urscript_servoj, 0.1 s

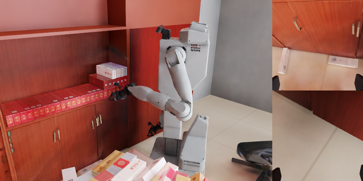R joints -3 -7 -2 7 -4 38 9, 291 -317 -237, 74 1 -67, 1 -100 0, 89. L joints -29 44 11 -134 31 46 -2, 458 322 417, 82 -14 -55, -32 -92 -24, 84. Torso joints -385. Base. Camera -183 1995 1138, 24 -91 -34, -97 -26 0
servoj([-0.0538, -0.1155, -0.0344, 0.1165, -0.0705, 0.6619, 0.1560]) # right
rq_move(2) # right
servoj([-0.5043, 0.7644, 0.1897, -2.3334, 0.5358, 0.7957, -0.0263]) # left
rq_move(16) # left
set_torso([-0.385])
set_base([0.000, 0.000, 0.0000])

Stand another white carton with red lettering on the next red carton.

rq_move(3) # right
servoj([-0.5669, 0.7923, 0.2698, -2.3264, 0.5392, 0.7957, -0.0068]) # left
rq_move(4) # left
set_base([0.000, 0.000, -0.0006])
